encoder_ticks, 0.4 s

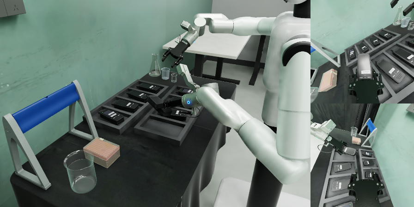R joints 72 54 -75 -87 41 8 47, 515 -82 247, 29 80 -52, 93 -12 34, 52. L joints 7 21 26 -123 4 49 4, 444 127 122, 85 -16 -50, -34 -89 -30, 54. Camera 46 928 650, 41 -76 -50, -88 -47 0
2872,2665,1197,1056,2518,2141,2579,52,2129,2292,2341,643,2091,2605,2094,54

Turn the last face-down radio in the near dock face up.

2873,2702,1201,1065,2523,2114,2610,52,2215,2145,2307,656,2065,2646,2193,41
